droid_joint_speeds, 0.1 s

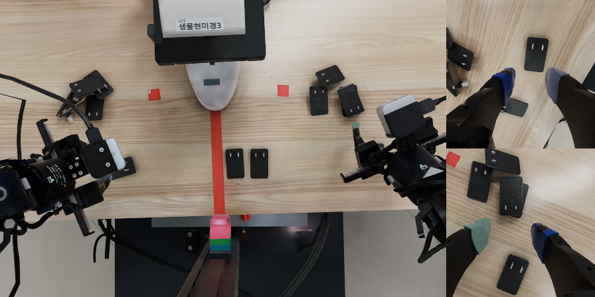R joints -6 63 -50 88 54 -9 10, 225 -233 64, 62 22 -76, 37 -93 3, 40. L joints 14 -48 19 104 -11 -36 37, 167 178 73, 18 -29 -94, -93 -36 -7, 31. Camera 154 -29 714, 6 3 -100, -2 -100 -3

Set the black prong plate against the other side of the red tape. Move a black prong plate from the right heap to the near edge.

[-0.09, -0.07, 0.04, -0.07, -0.06, 0.00, 0.05, 0.60, -0.25, -0.30, 0.40, -0.06, -0.17, 0.18, -0.19, 0.71]
